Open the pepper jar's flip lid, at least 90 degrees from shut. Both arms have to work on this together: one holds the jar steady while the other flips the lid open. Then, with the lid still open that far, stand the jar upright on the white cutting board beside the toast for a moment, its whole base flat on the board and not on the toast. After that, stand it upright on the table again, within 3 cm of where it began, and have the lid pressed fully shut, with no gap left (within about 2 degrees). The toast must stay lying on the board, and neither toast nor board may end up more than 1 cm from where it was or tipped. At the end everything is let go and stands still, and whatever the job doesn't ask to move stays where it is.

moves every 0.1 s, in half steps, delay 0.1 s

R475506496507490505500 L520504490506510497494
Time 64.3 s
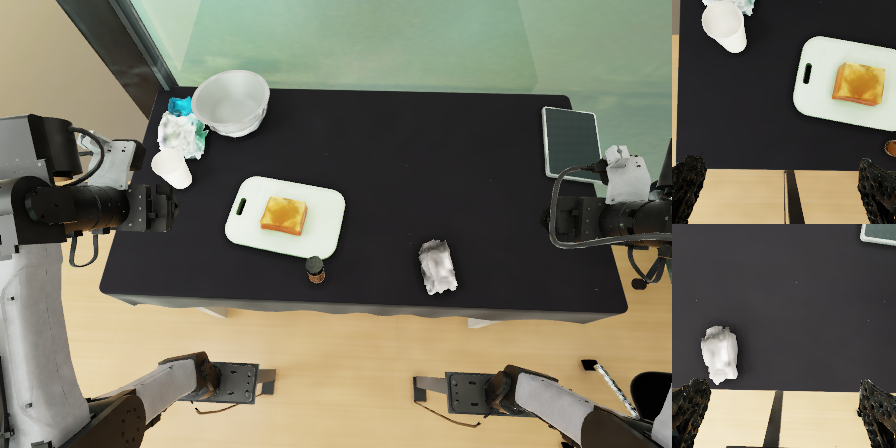C567 R596627308499590543600503496094 L420625315502588547600500496094

R448514493512480508500 L538508479510520493494
R410522487523466514500 L568512462519536488485
R379512489537454517500 L591504455528548483487
R365508491546450523500 L606502450533556480482
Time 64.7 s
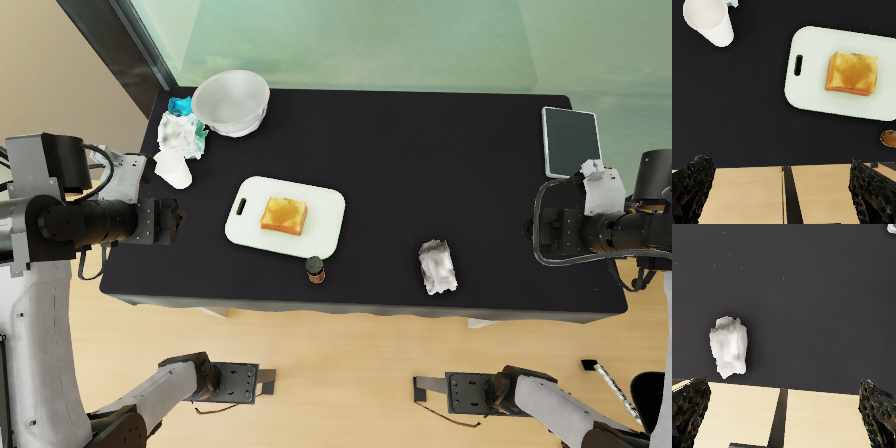C567 R586635305489589544599508508094 L426629309510587548599496486077

R363506498548448526500 L610502454535558479488
R361506505547448528500 L611504458534560477482
R361504508548450529500 L611504458534562477487
R360500506550450531500 L611502458535560476482
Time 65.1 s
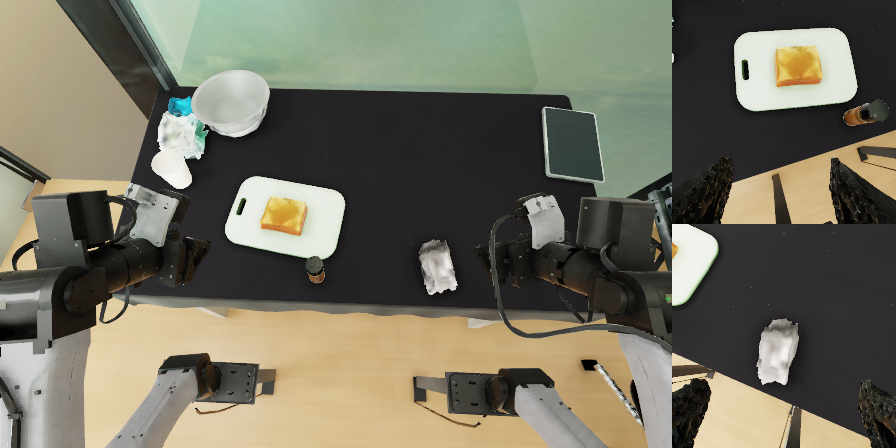C567 R568642301469580551593514534094 L440632301529579553592491463057

R361494505549452533500 L611502456535560476488
R360488506549452533500 L611498453534558475482
R358486508551452535500 L608496453534558475487
R376484510544458533500 L591492463529548476487
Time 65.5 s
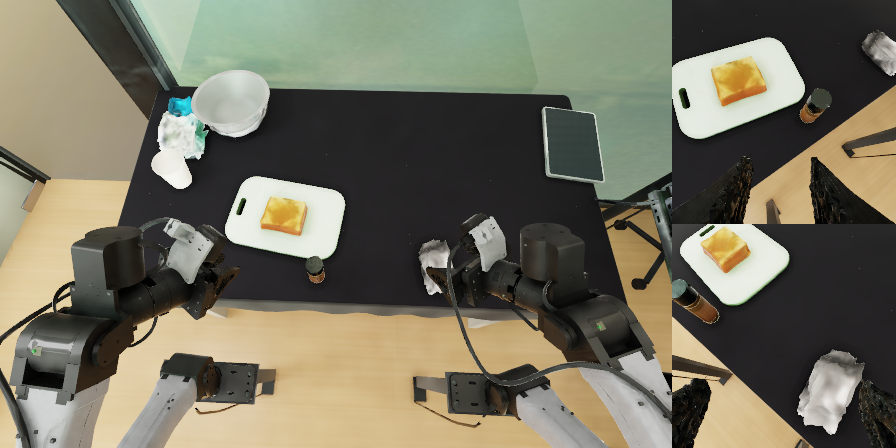C567 R544651298444566550575516564094 L458637290554567550574491433031

R398480512537466529500 L575490472525538477494
R413468514536472527500 L562488482522528480491
R415472510531472526500 L559486481521526481493
R419478503530472524500 L556488479521526481490
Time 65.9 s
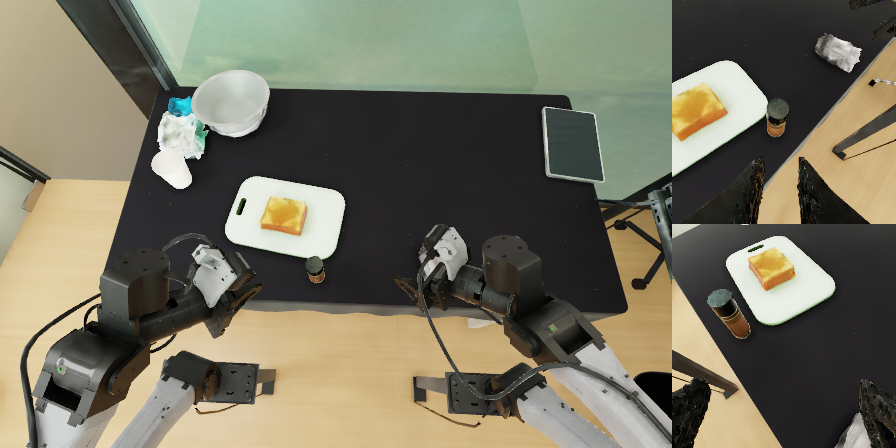C567 R531654298431555547563514577094 L467639285568559544559493420020

R419480501530472524500 L553490481519524482494
R419478498531470526500 L553494481519524482492
R418478496531470526500 L553494481519524482495
R421488496530472524500 L549508488519520482500
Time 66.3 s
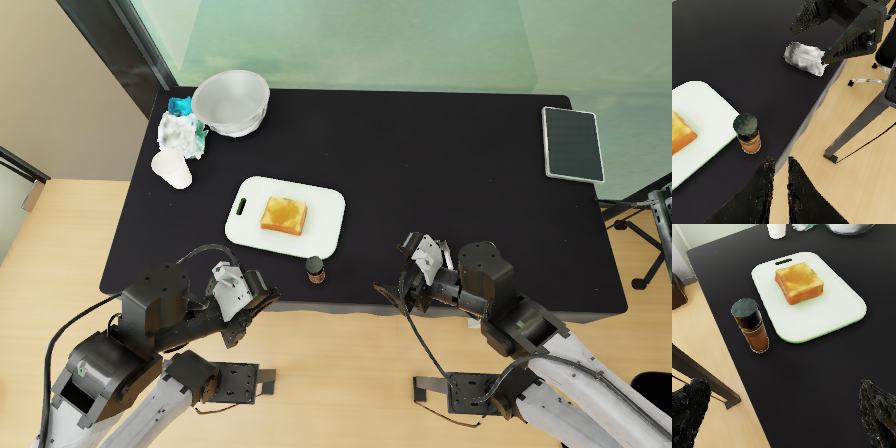C567 R522658298423548542553512584094 L474641281576554537547494412010

R424500496532472523500 L544524492519516482500
R428510498532474523500 L541534498518514484491
R429512500532474523500 L540534499518514484491
R442506502529480523500 L532526509518510484500
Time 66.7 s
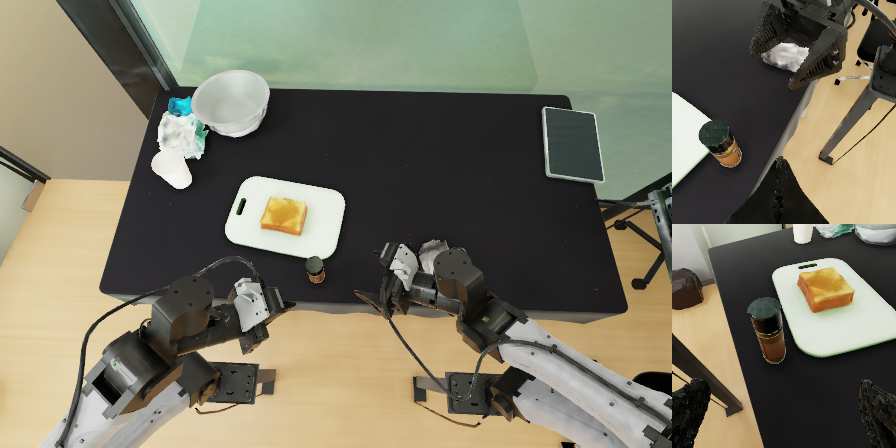C567 R512667297417543535543509590094 L480651277581550530538496407000

R456502505527486521500 L523524514516506485500
R466504507525490521500 L519524515515504487500
R469512507522492518500 L516528515513504488500
R469520504518494516500 L516534515512504489500
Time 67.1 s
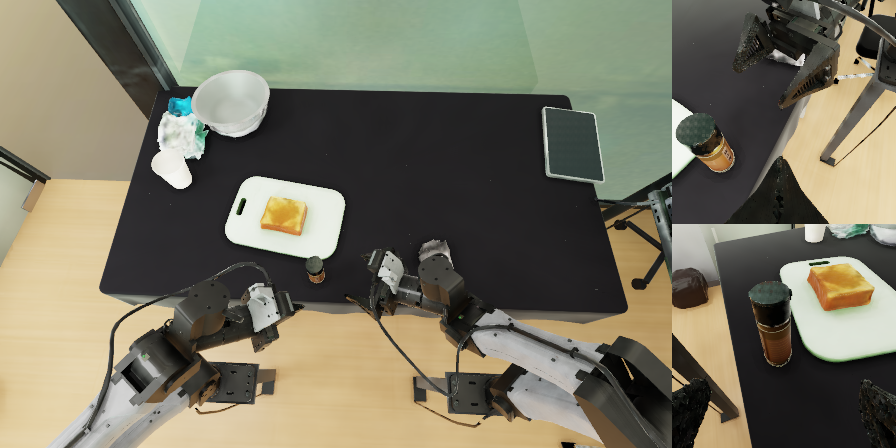C567 R507676297414539533538507592094 L483661278582548530536496407000

R467520506518494516500 L519538518510504491500
R466500507518494516500 L520516519512504489500
R466480510519496518500 L520496522513504488500
R471460510519496518500 L518474519515504487500
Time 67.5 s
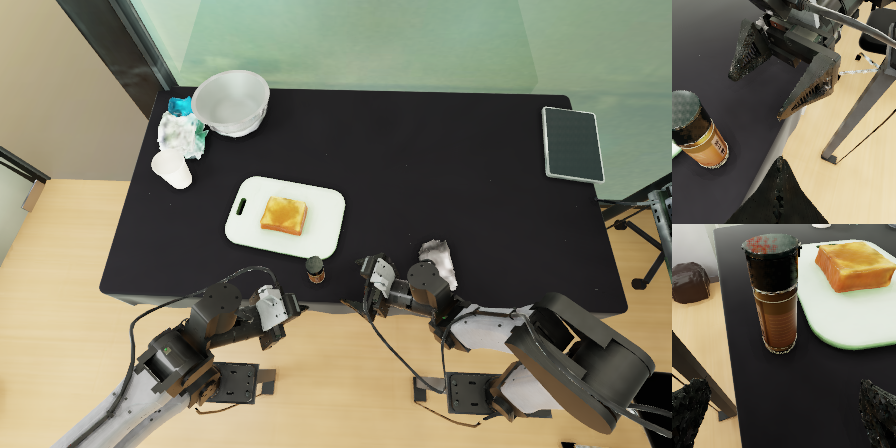C567 R504685297413537531536506593094 L484670280582548529536496407000

R477460510516498515500 L514472512513504488500
R484464509512500510500 L510478505510506491500
R485470508509500510500 L507484502507506493500
R485472508508500509500 L507486502507506493500
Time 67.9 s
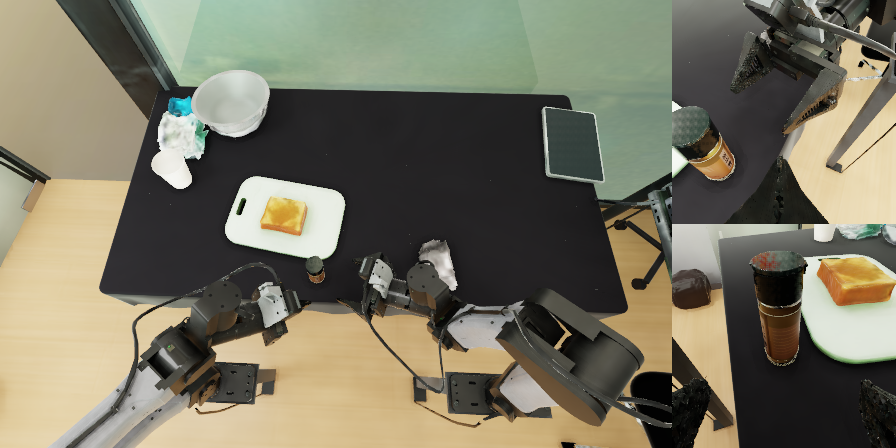C567 R503684297411534532535504594094 L485668282584545531536498407000

R485472508508498509500 L506488500506506495500
R487474506508498509500 L506488500506506495500
R485474508508500509500 L506490500506506495500
R485474508508500509500 L506490500506504495500
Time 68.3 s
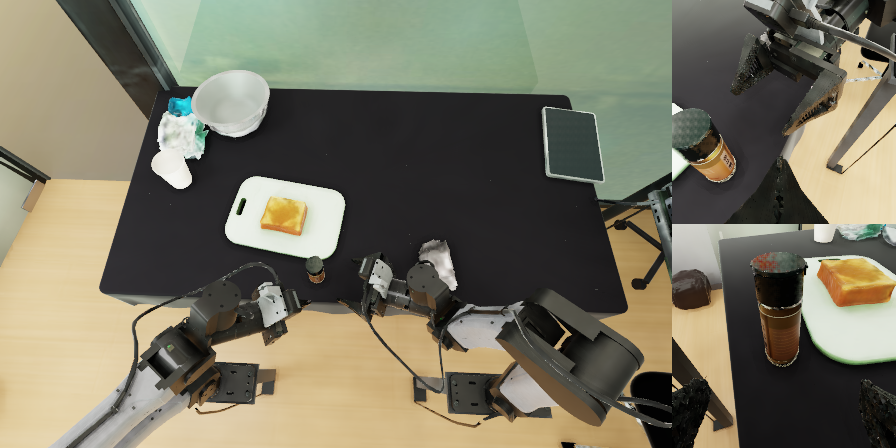C567 R503684297411534532535504594094 L485668282584545531536498407000

R487474506508500509500 L507490499506504495500
R487474506508500509500 L506490500504504496500
R487476506507500507500 L506490500504504496500
R487476506507498507500 L506490500504504496500
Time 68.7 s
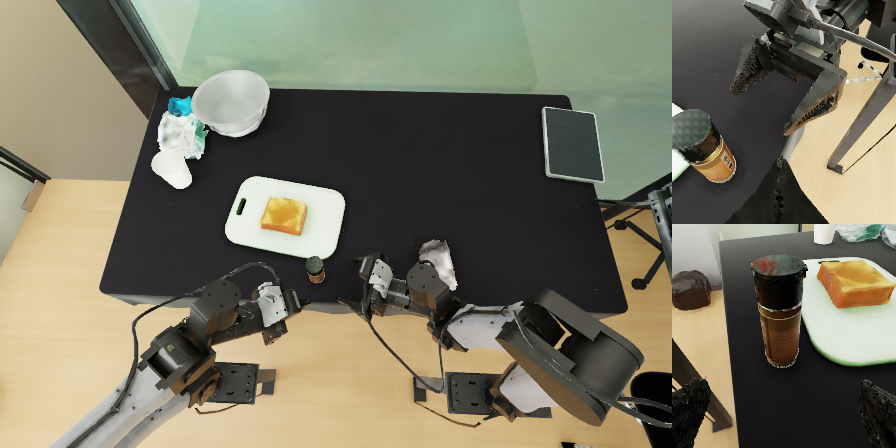C567 R503683297411533532535503594094 L485668282584544531536499407000

R487476506507498507500 L506490500504504496500
R487476506507500507500 L506490500504504496500
R487476506507500507500 L506490500504504496500
R487476506507500507500 L507490499504504496500
R487476506507500507500 L504492499504504496500
R487476506507500507500 L504494499
R487476506507498507500 L503496497
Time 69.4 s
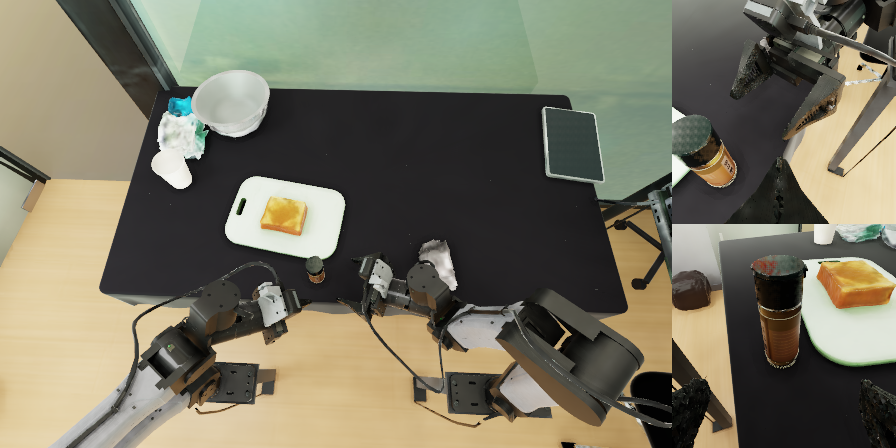C567 R503683297411533532535503594094 L486667282585543531535499406000

R487476506507498507500
R487476506507500507500
R487476506507500507500
R487476506507500507500
R487476506507500507500
R460478515507500507490 L505506512
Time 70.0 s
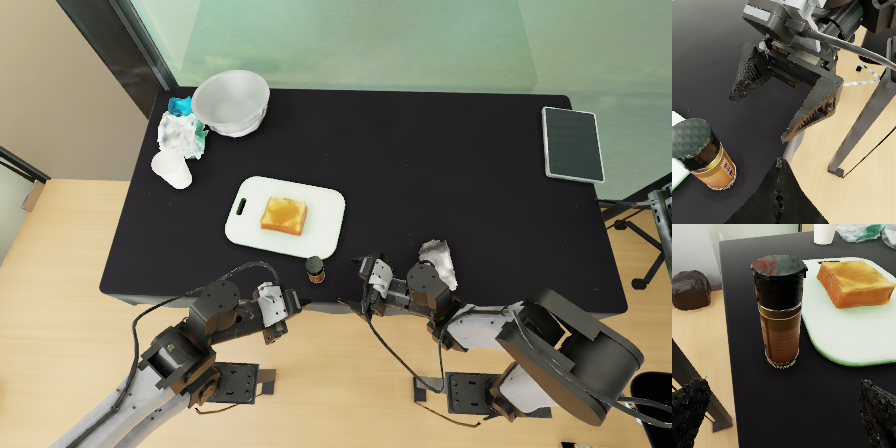C567 R503683297411533532535503594094 L486666282585542531534500406000

R437482523507500507490 L507512523
R428482528507500507495 L509514527
R435482530507502507491 L510512532
R448484529507504507491 L511504530
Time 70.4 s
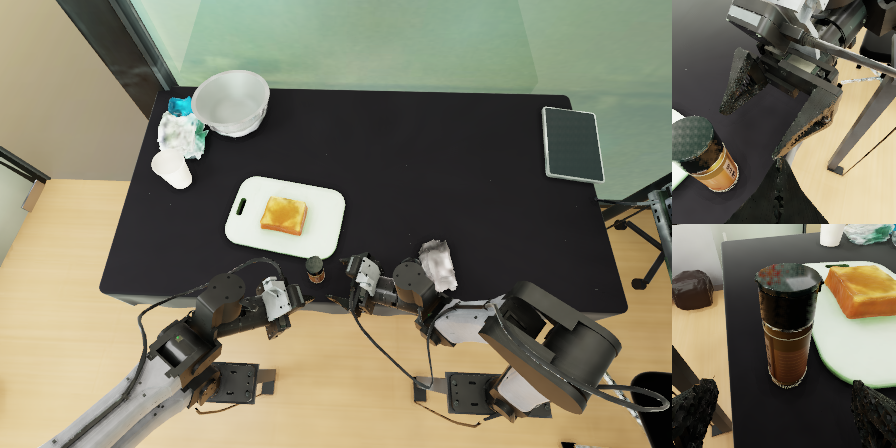C567 R495684299411533530533502594081 L487669285585544530534498406000

R452488525504504507495 L511502530504500496500
R462488521504504507500 L510496523504500496500
R467486520504502507491 L508494520504500496500
R468484518504502507491 L508494520504500496500
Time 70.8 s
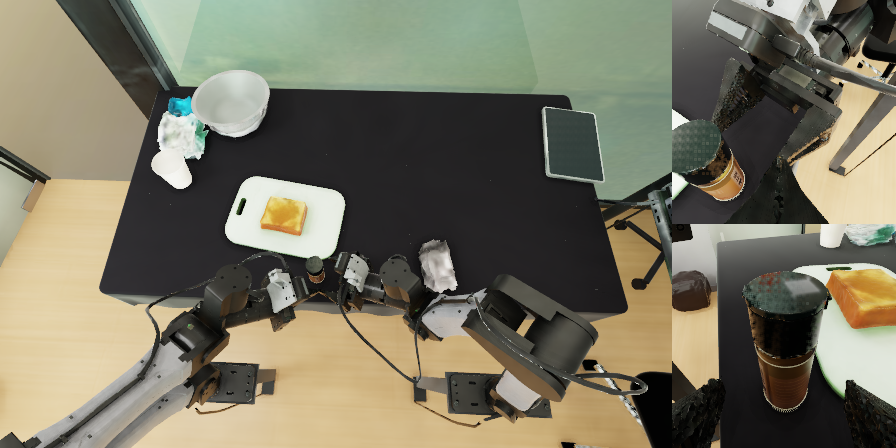C567 R491685301411533531533502594074 L488672288585545529534498406000

R467482517505502509500 L506494522
R465484515504502507500 L508494520
R467486514504502507500 L506494522
R467484517505502509500 L506492522
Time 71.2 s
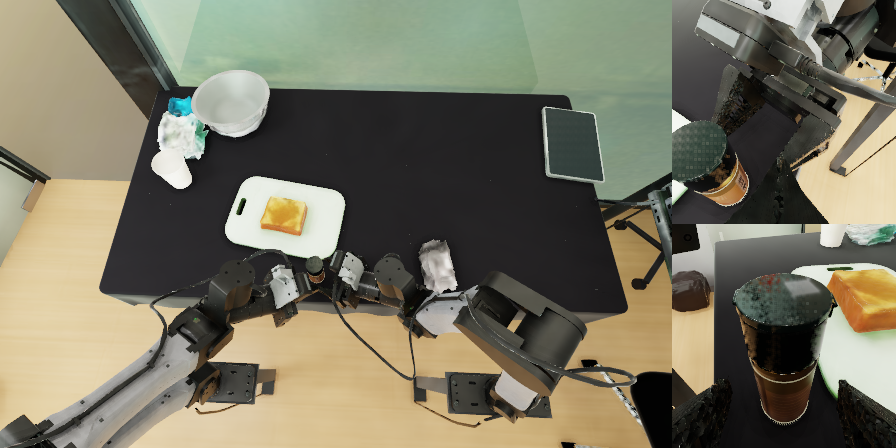C567 R488686302411533531534502594068 L489674290585545529534497406000

R474484516504502507500 L505488517
R480480513504502507500 L506486513506500497500
R481476512505502509500 L505482512506500497500
R483476511505502509500 L504486510
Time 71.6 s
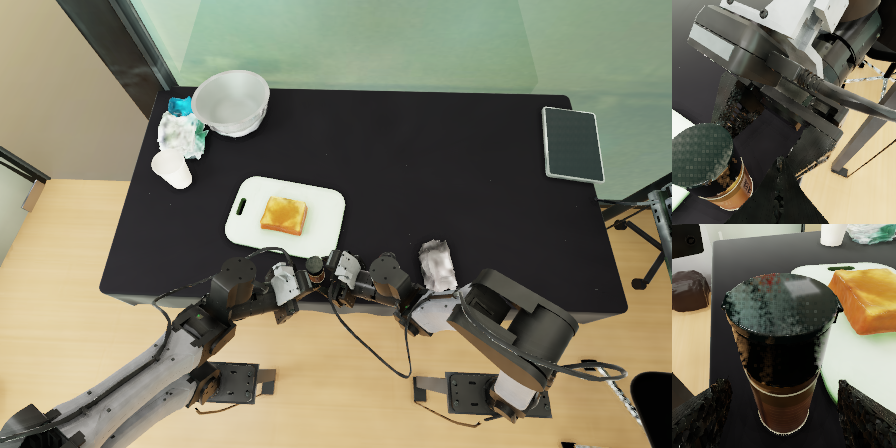C567 R487687303411533531534503594068 L489674292585544529534498406000

R483476511505502509500 L502486509
R483476511505502509500 L502486509
R481476509505502509500 L502488509
R481476509505500509500 L504486507
R484480509507500507500 L504486507
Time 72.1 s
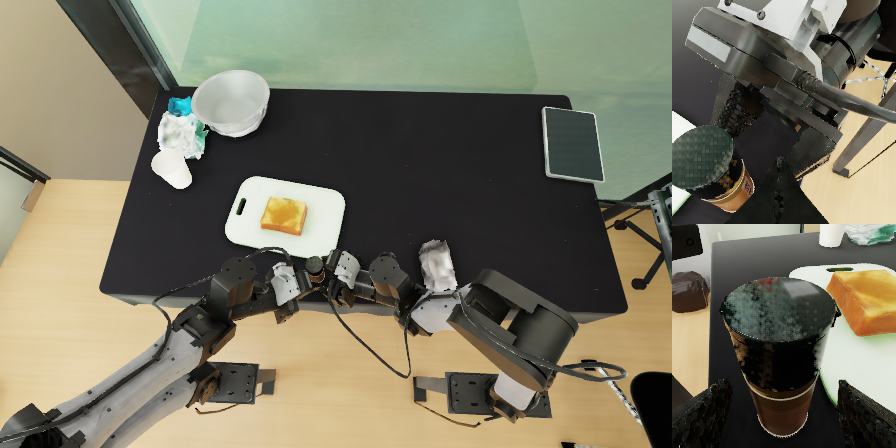C567 R486686303411533531534503594068 L489674292585544529533498406000

R488482508505500506500 L502488509
R488482508505500506500 L502488509
R488482508505500506500 L502488509
R488482508505500506500 L502488509
R488482508505500506500 L502488509
R488482508505500506500 L504488507
R490484507505500506500 L504486507
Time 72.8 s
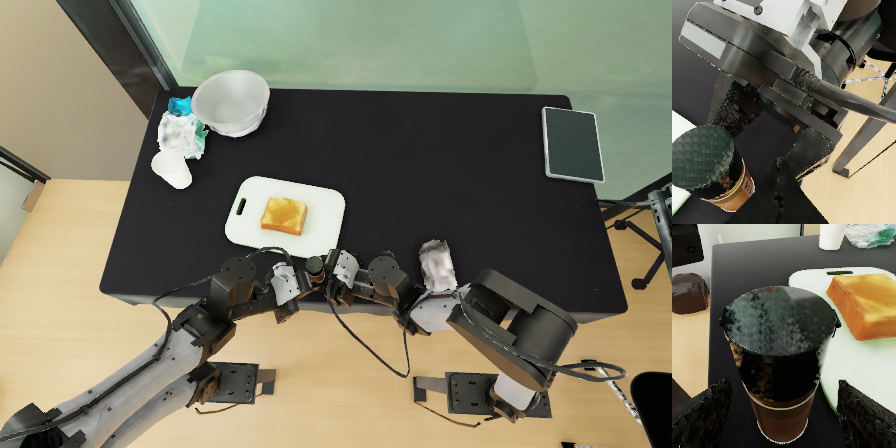C567 R485686303411532532534502594068 L489674292585544529534498406000

R493490504 L503488506
R496496501 L503488506
L503488506
R497496500 L503490506
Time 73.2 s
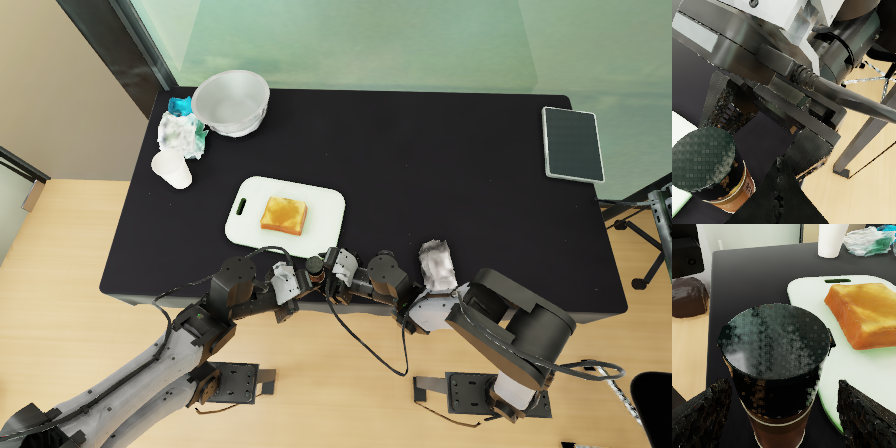C567 R485685304410530532534501594068 L490674292585544530534499406000

R497496500 L503490506
L503490506
L503490506
L503490506
L501492504
L501494501
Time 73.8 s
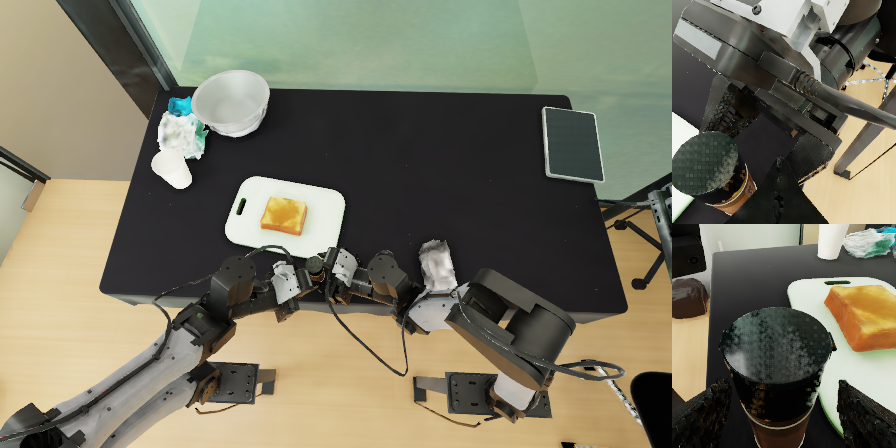C567 R484684304410529532534501594068 L490672293585543530534499406000

hold
hold
R500502500499500499484
R500502500499500499484
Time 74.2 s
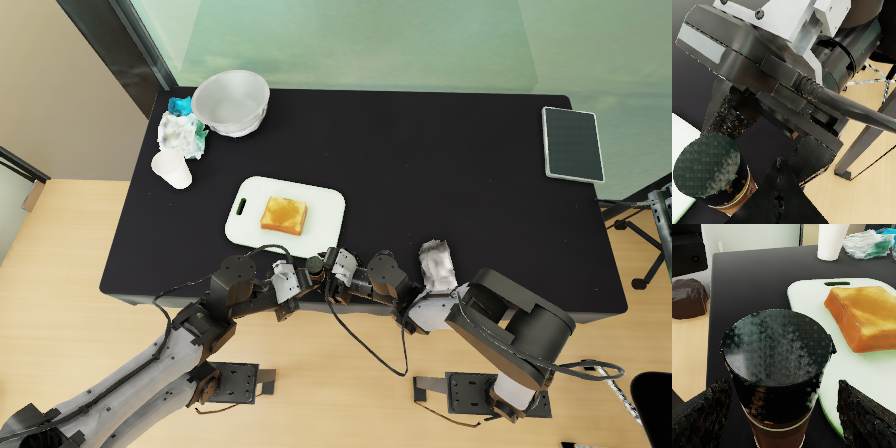C567 R484684304410529532534501594060 L490672293585543530534499406000

R500502500499500499492
hold
R501504499
R501504499
R501504499499500499460
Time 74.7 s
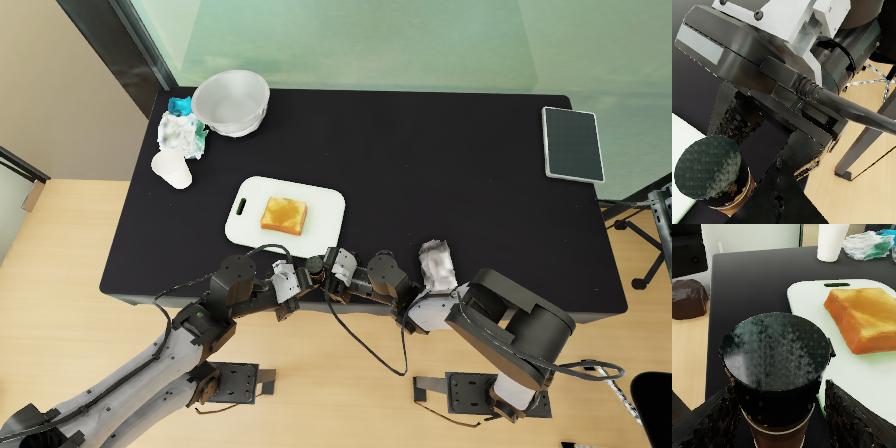C567 R484684304410529532534501594052 L490672293585543530534499406000

R501504499499500499460
R501504499499500499464
R501504499499500499463
R501504499499500499463
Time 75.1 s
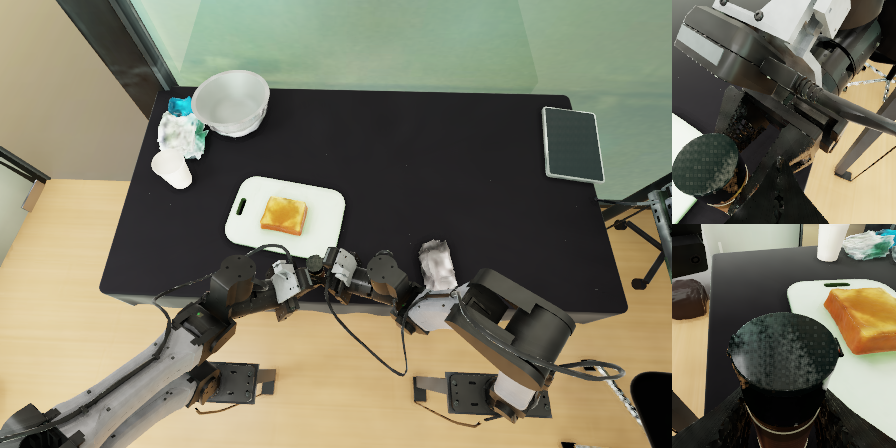C567 R484684304410529532534501594037 L490672293585543530534499406000

hold
R501504499
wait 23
L497502506501496501500
L494504511503494503500
L492504512503492503500
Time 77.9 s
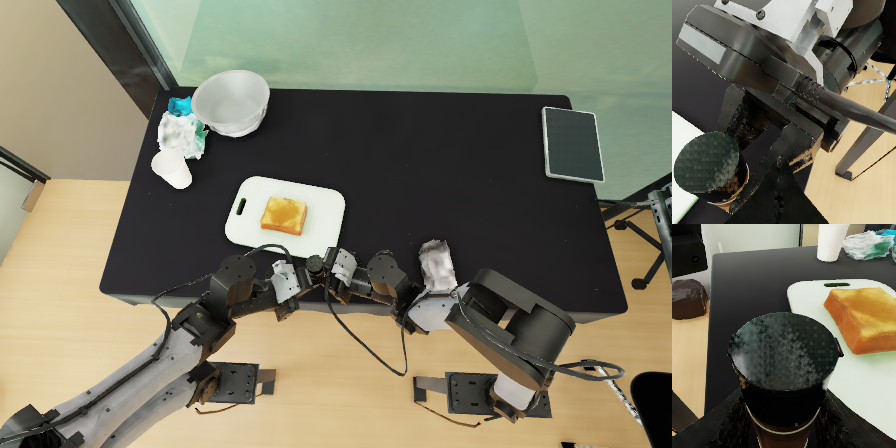C567 R484684304410529532534501594037 L490672293584543531535500406000

L491504514501492504500
L491506517503490506500
L491504514503492506500
L491506517503490506500
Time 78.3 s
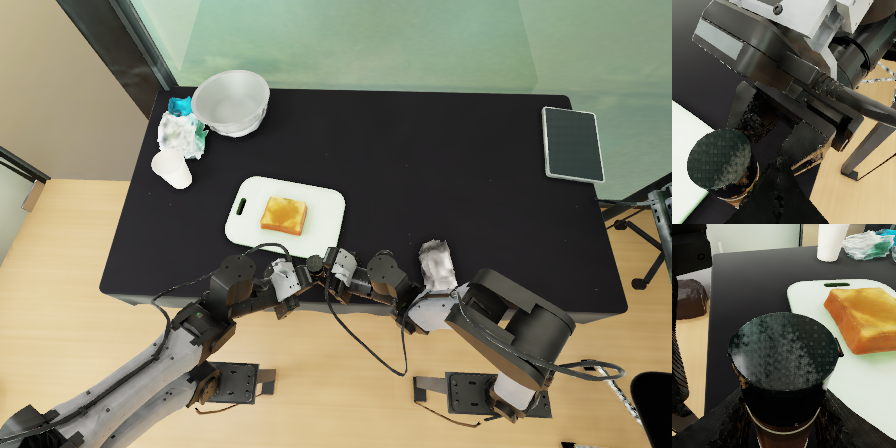C567 R484684304410529532534501594037 L489673295582545535538502408000

L489508518503490506500
L489506515504490504500
L489506515504490504500
L488508516504488504500
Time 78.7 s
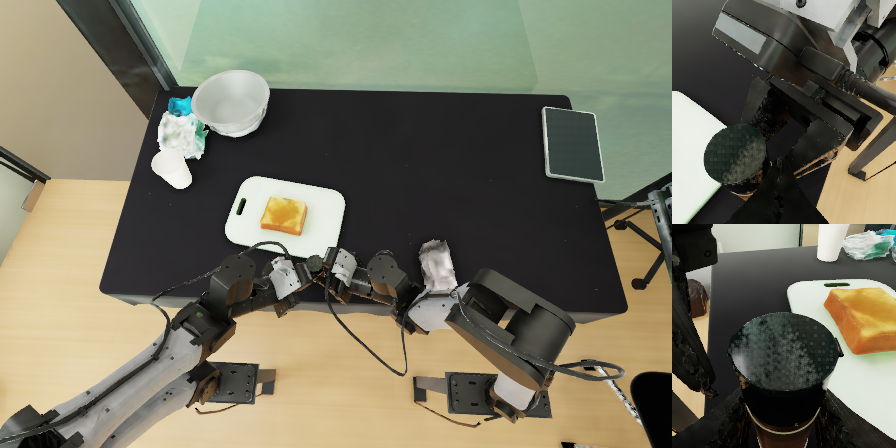C567 R484684304410529532534501594037 L488673297580546539542504409000

L489506515504490504500
L488506516504490504500
L485508519504488507500
L485508519504486507500
L500500500500500500500
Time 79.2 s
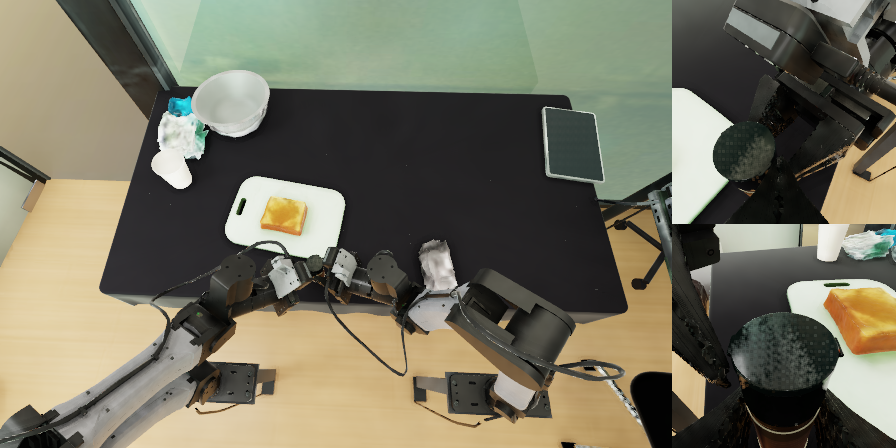C567 R484684304410529533535501594037 L487674298578547541544505410000

L500500500
hold
hold
L502498509499508496500
L505496514495518491500
